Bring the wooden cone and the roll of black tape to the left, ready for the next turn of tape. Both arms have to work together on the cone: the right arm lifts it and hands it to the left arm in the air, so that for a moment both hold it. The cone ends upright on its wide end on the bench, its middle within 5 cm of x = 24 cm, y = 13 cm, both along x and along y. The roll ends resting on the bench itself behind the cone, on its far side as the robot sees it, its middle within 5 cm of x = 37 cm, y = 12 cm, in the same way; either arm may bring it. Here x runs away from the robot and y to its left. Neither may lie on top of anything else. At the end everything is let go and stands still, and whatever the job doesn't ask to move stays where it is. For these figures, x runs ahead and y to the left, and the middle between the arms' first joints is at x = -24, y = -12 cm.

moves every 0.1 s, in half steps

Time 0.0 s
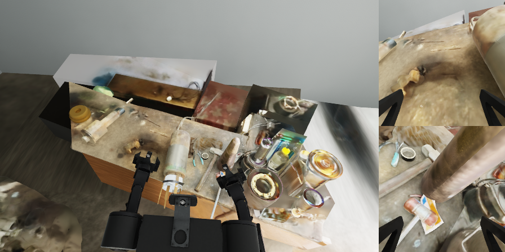C551 R561755370506563577590463524100e589769275 L445754399504538592594531483099e414774293

L512486505496502500466
R502498502 L529474508492506503466
R502496502 L560438523490516505480
L588422527485524507500
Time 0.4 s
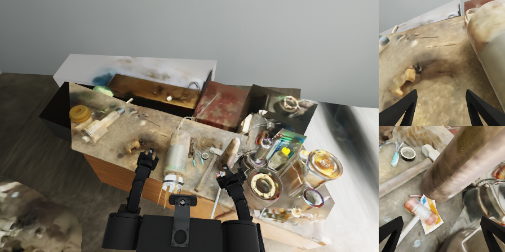C551 R561755370506563577590463524100e589769275 L450750401507549587592531475063e416772303

L611418532481528510500
L624436527473530510500
L630468524469534510500
L620490523467532513500
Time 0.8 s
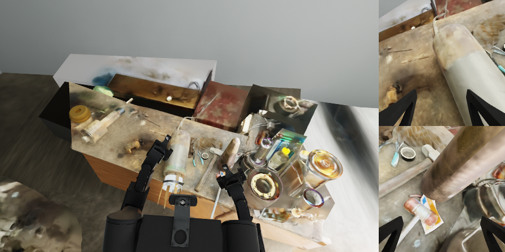C551 R561755370506563577590463524100e589769275 L476739405524566571583525449064e421761332

L606508518465530519500e391296673
L574518520467530537500e432294654
L580516526466530533500
L598516521466528525500
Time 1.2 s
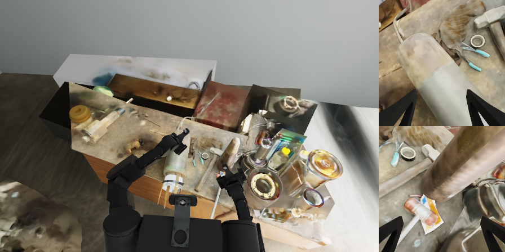C551 R561755370506563577590463524100e589769275 L495739407528584546565519426064e413728359

L612526518461526519500e592404577
L614522521465528521500
L607536532471522518500
L604566528469520516500e627446534
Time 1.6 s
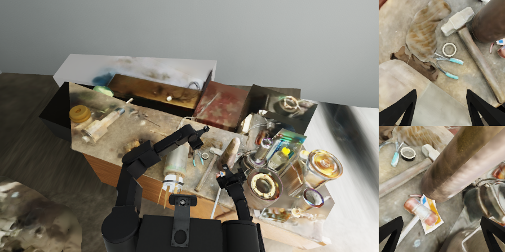C551 R561755370506563577590463524100e589769275 L519743409527595517545503411064e434714370

L582604524475510514500e608466520
L551616538493500517500
L530620528495498510500
L523628514495496508500
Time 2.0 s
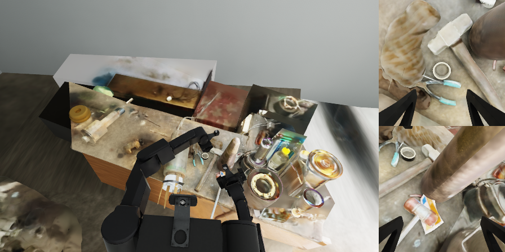C551 R561755370506563577590463524100e589769275 L532760415525596511541500409064e450712372

L512608503495496508500
L506580500495498508500e538508493
L502536502e522494500
L496512500
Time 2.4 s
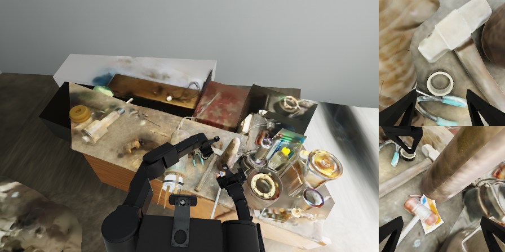C551 R561755370506563577590463524100e589769275 L534776415522597509543498410064e457715371

L502498502
L502498502
hold
hold
L504498500
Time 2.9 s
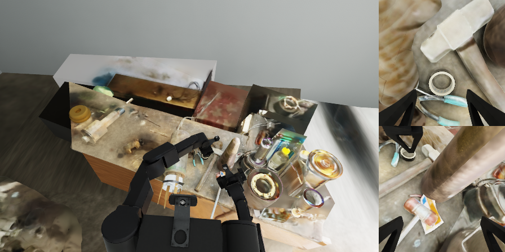C551 R561755370506563577590463524100e589769275 L534776415521597509542499409064e457715371

L504498498
hold
hold
hold
L498512500
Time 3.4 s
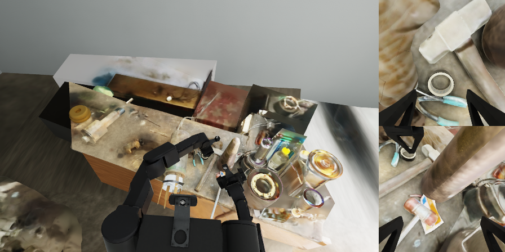C551 R561755370506563577590463524100e589769275 L534776415521597509542500409064e458715371

L496526502
L494536500500500502500
L494540498
L495546492
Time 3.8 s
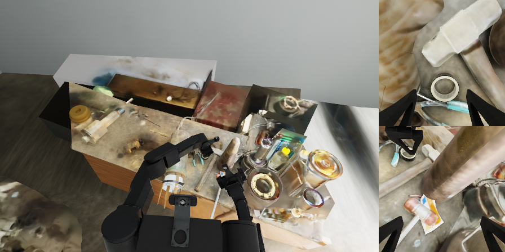C551 R561755370506563577590463524100e589769275 L534779417522597511542501409064e459715370

L495550490
L495548490
L495544492
L495532492500500502466
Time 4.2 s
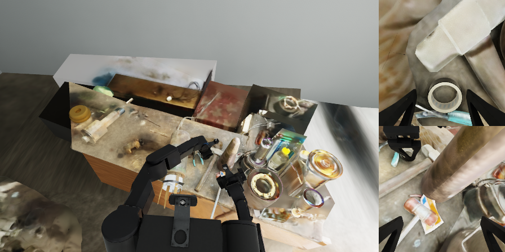C551 R561755370506563577590463524100e589769275 L534785417521597511542501409057e461717370

L495522492498500502466
L497516492498502502480
L498514494498500502487
L498514494498500502487
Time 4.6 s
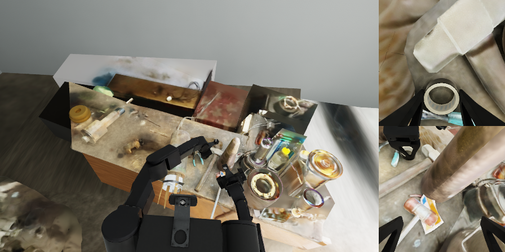C551 R561755370506563577590463524100e589769275 L534786417521597510541501409044e461717369

L497514492498500500487
L495514492
L497514492
L497514492
L495514492
L495514492
L495514492
L495514492
L497514492
L497502492
L497490492
L498460494
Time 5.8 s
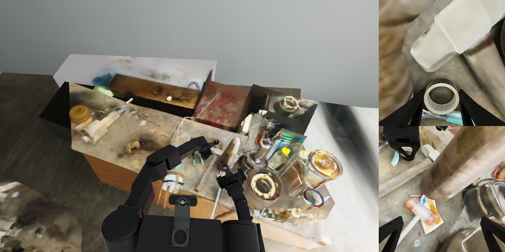C551 R561755370506563577590463524100e589769275 L534785416520598510541501409044e461717369

L502432498
L486390501
Re514492501 L471356508506498496490
Re516490503 L458340507508500493490
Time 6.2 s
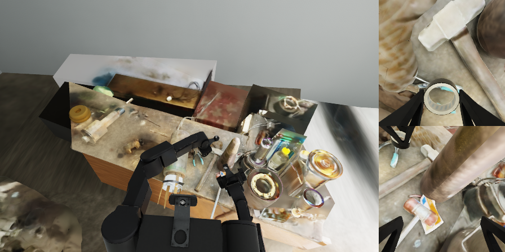C551 R562755370506563577590463523100e589769275 L531771413517598507542499409044e454713371

L456346497508500493490
L430372505508488493490e409432511
L403394517506476494490e396430506
L365428540508468503490
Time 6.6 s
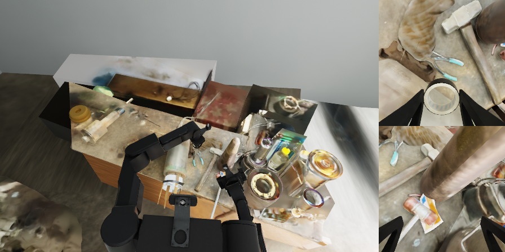C551 R562755370506564577590462524100e591768275 L515746415519597512555499416044e436702373

L361458539504464500490
R502490504500500502489e521488510 L366480536502460498490
R504480506500500504489e525484518 L367486538502456498490e410474477
R511462511500498504495 L367490540502454498490e416468476
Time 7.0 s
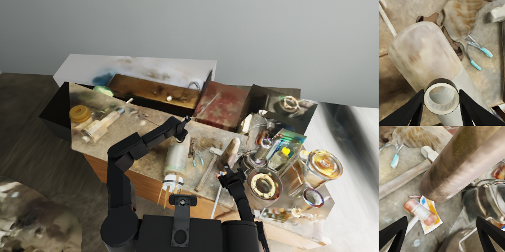C551 R561753370504565576590465525088e594766278 L489744423515598516578498438044e418699370

R511452513501498510500 L357486543502454504490
R522430520503502512500 L363482545504456500490
R530420522501504514500e553456560 L365490544504456500490
R530408526503502516500e585422564 L369524544502458500490e450488476
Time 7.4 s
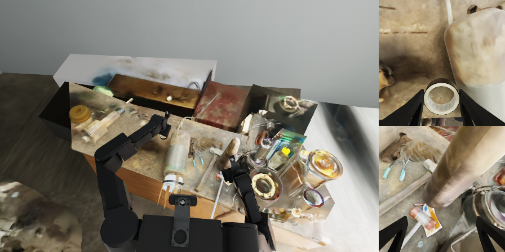C551 R564739374495566575594478526088e602759288 L464745431509597521593499463044e406697365

R532412522501500512500 L375552546502462498490e460500479
R526416522501500512500 L398592530498474504490
R522418522499500514500e573398543 L429620517496482502490
R528422524499502512500e563400533 L460640503494492500490
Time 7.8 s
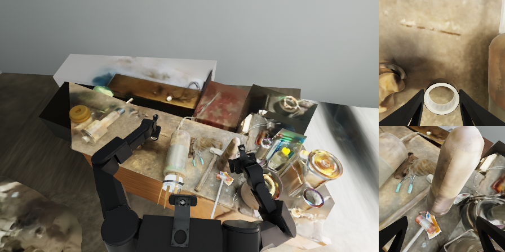C551 R567721377485564575595490528088e618741298 L448764437506597523597500478044e403702363

R532424526499502510500 L476638502496494500490
R526442526495502512500 L496600502
R526446526497506514500e523446516 L504572502
R525462518499506508500e526446504 L496542506
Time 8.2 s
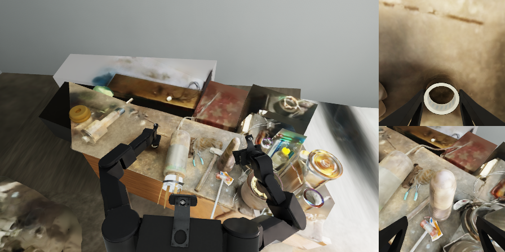C551 R570708380479563574596498529088e624728303 L447784438506597522598499479044e407712363

R521476514498504502500 L492530505
R513496509 L494516502
R509500509e506490498 L498510500
R509504507e506492496 L498510498
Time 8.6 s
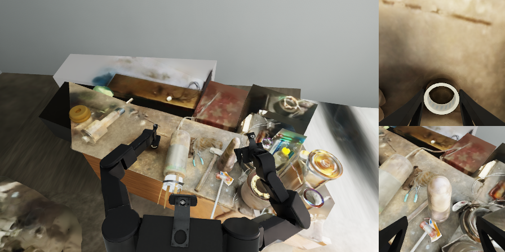C551 R571706381479564574596499529088e626724303 L446785438506597523598499479044e408713363

R510504505 L498508498
R509502507 L498508498
R509502507 L500508498
R506502506 L500508498
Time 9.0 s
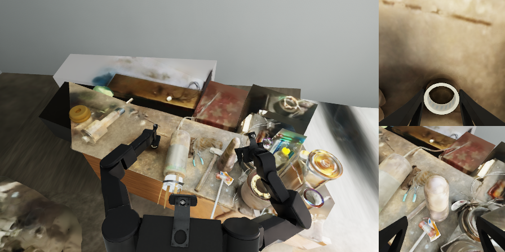C551 R572706381479564574596499528088e626724303 L446785438506597523598499479044e408713363

L498508498
L498508498
L498508498
R491510511500500502493 L498508498498500502519
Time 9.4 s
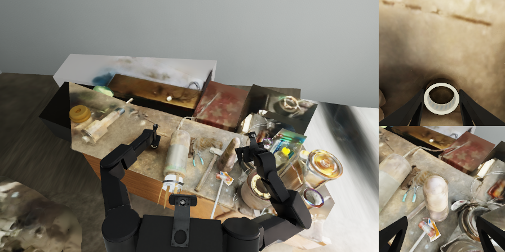C551 R572707382479564574596499527086e626724303 L446786438506597523598499479046e408713363

R484520521500500502493 L500508498498500502519
R473540542e496492522 L500508496498500502514
R460554557e491492535
R472556550 L502480500502502500505
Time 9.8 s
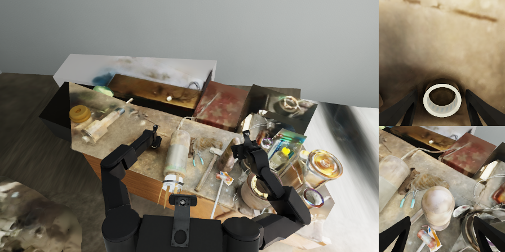C551 R568714390480564575596499527081e625722307 L446787438505598521598500480062e408713363

R480546548 L502464498502502500505
R483534537 L502438494
R488526527e499488514 L492412497
R493512515500500500460e509476507 L484412505506500500500
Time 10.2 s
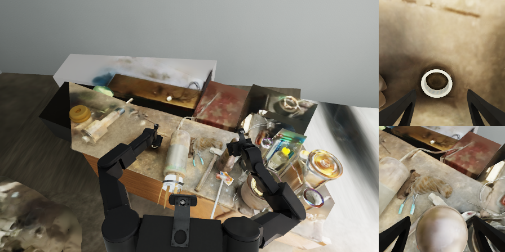C551 R564720397478564574596501528073e623724311 L447779435504598520598500479066e406710363

R498506502498500498460 L490428505506500498500
R508502499500502498467 L498460500
R502500500500500500480 L494478500
R502500500500500500480 L488482505
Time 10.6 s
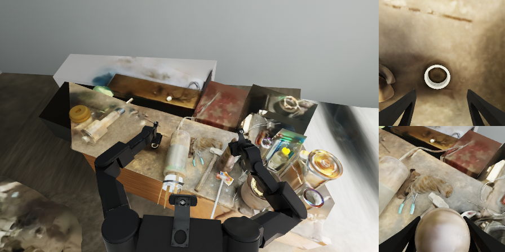C551 R564720397478564574596501527054e623722311 L448775435505598521598500478066e404707362

R502500500500500500480 L488482505
L488482505
L488482505
L490484505
L496488504
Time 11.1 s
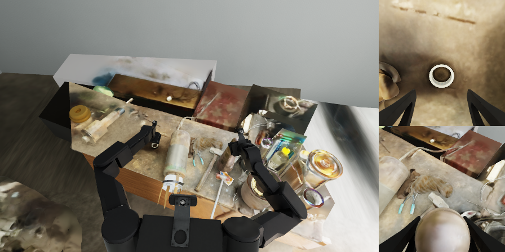C551 R565720397478564574596501527054e623722311 L446773435504598522598501479066e403707362

L502494502
L502496500
hold
hold
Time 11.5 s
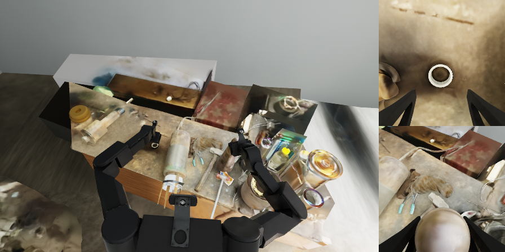C551 R565720397478564574596501527054e623722311 L447773435505597522598500478066e403706362

hold
hold
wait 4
R500486500 L502480494506502498534
R500472500 L501460486510506493534
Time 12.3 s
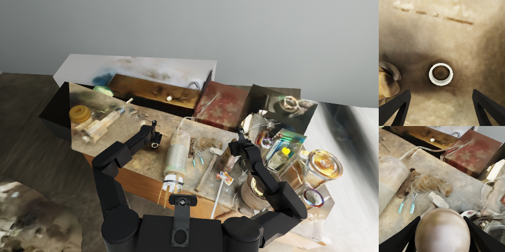C551 R565720397479565573596501527054e623721312 L446770434506597523598499478088e400706360

R496442500 L506426473521516484520
R492416503e506444530 L514402467532522477500
R483376507512494501490e507424540 L523400456536528473500
R483354507514490497490 L530412452536530471500
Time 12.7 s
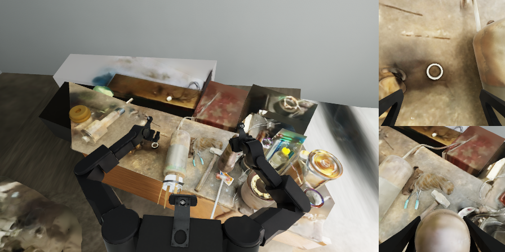C551 R564709396478569569596501529054e624712317 L447749430526586544593490463099e385702350

R467352511514484501490 L536432449534528473500
R447364514512478503490 L534448445532528473500e451526442
R415380517510470505490e469430569 L538450447532528473500e460528445
R395392518510468505490e463424571 L534450451532524473500
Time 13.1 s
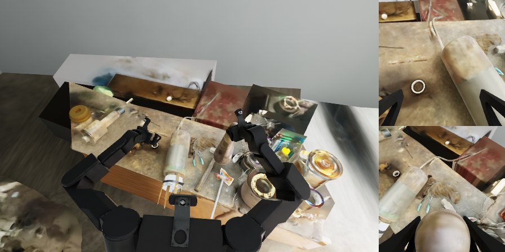C551 R554688398467568565590502544054e620700327 L454734422552564557581485443099e375705339

R391420518510470499490 L538450451532526473500
R379442519508468503490 L540452451532526473500
R367466514504466504490 L544458448532524473500
R365470512506466504490e439458565 L548460448532524475500
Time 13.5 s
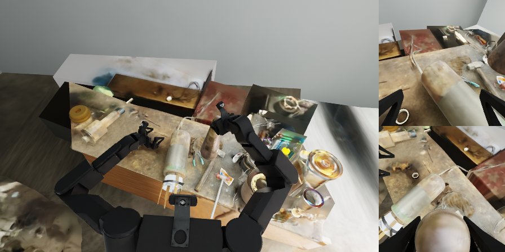C551 R531682401453567557578502562054e610694341 L463721413573534559566488426099e371706332

R373470514508470503490e442450555 L556460444532526477500
R383470513508474499490 L562456443534526475500
R393472512506480504490 L571452436530524476500e514542503
R400476508504484504490 L581450434526524476500e523548514
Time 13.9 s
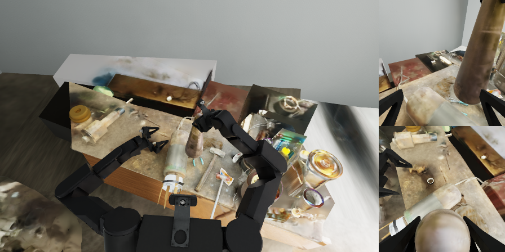C551 R511683404445568549567502574054e600689350 L473708403585507553553499415099e371710331

R426472504506488504490e462452523 L580456440517520483500
R446466504508492503490e477446512 L562472451504510494500
R474464498508496499490 L534486473
R486468501508498503490 L525494482502508498500
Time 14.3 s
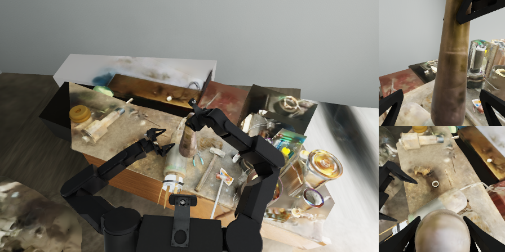C551 R504682405443567547565502576054e596684353 L481703396588500548548500412099e373713333

R486472497506498504490 L515500493
R486472497506498504490 L510500499
R484472495508498501490 L510500501
R484474495506498502490 L510502501
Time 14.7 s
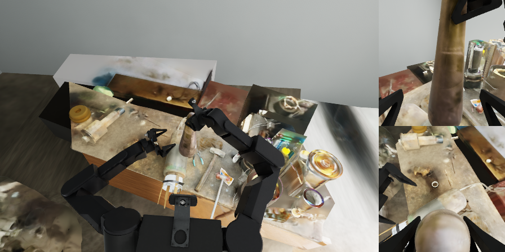C551 R504682405443567547565501576054e596684353 L482703395588500547547500412099e373713333

R485474493506496502490 L510502499
R490482495 L504502502
R498490498 L500502502
R498492498 L500502504
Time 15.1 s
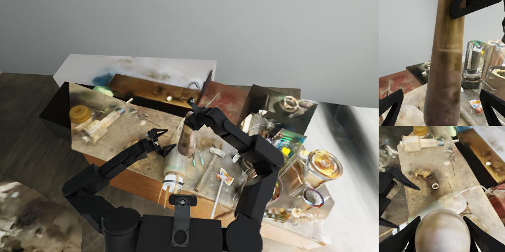C551 R502680405442566548564500577054e595683353 L483703395589500546546500411099e374714334

R498494498
R498496498
hold
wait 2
L518502503
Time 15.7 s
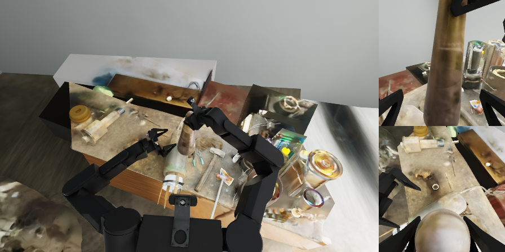C551 R502679405442566548564500577054e595682353 L483703396588500547547500412099e375715335

L537502505
L569500515
L590506523
L586506529
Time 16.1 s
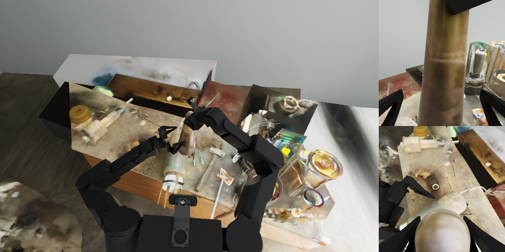C551 R502679405442566548564500577054e595682353 L497702400588499547547501412099e385719344

L570504529
L540506531e544518529
L530508522e534516519
L515506511498498498460
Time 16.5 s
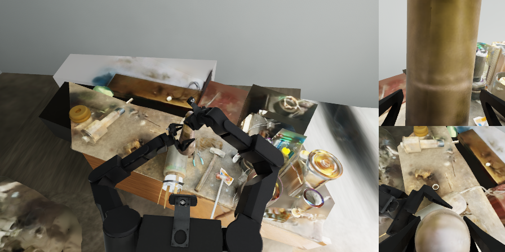C551 R502679405442566548564500577054e595682353 L506703404589500546546501411092e394721351

L500504506498498498460
L496506500498500500470
L498506496498500500479
L498506496498500500478
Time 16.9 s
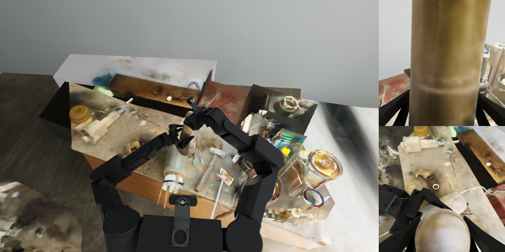C551 R502679405442566548564500577054e594682353 L506703405588499547547500412077e395722352

L498504496498500500478
L498504498
L498504498
L498504498
L498504498
L500502496
L500502496
L500502496
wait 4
R502500502500500500522
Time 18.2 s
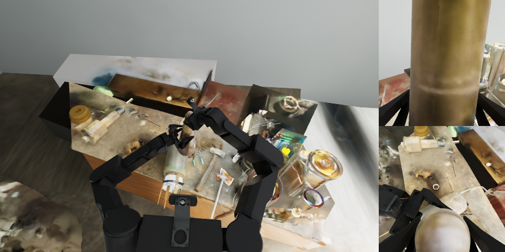C551 R502679405441565548563500577055e594682353 L506703405588500547547500412077e395722351

R502500502500500500522
R502504500498500500517
R500528500494500496500 L496470506508500495490
R500526500494500496500 L493456511510498493490
